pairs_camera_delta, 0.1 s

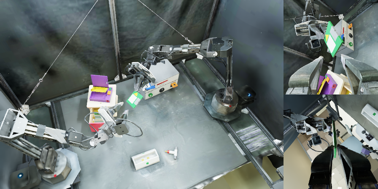R -20 -21 1039, -36 88 -30, 61 47 64, 5. L -80 60 987, 54 -58 61, 44 81 39, 33. Camera 1075, 0 -61 -80

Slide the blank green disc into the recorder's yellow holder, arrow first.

R: position x=+0 y=+0 z=+0 rotation rx=+0.1 ry=+0.0 rz=+0.0 grip=-5 | L: position x=+9 y=+11 z=+13 rotation rx=+8.1 ry=-2.0 rz=-5.9 grip=-1
